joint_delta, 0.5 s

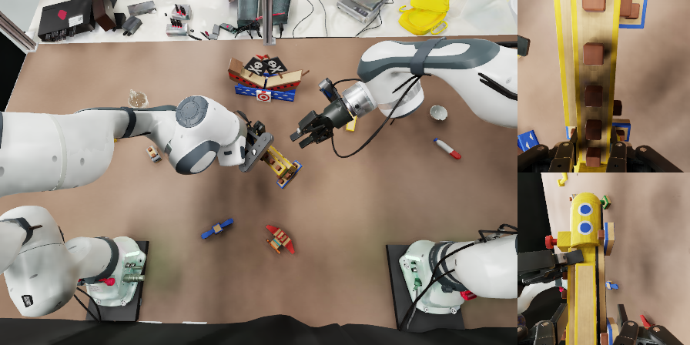R joints 9 9 22 -131 71 119 -32, 349 -88 233, -37 78 -50, 1 -54 -84, 56. L joints -57 6 1 -136 -7 165 84, 347 38 196, 19 -33 -92, -69 62 -37, 32. Camera 10 0 946, 31 4 -95, 1 -100 -4

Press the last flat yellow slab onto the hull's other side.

R487509435552149596806499 L509494487494410502527468
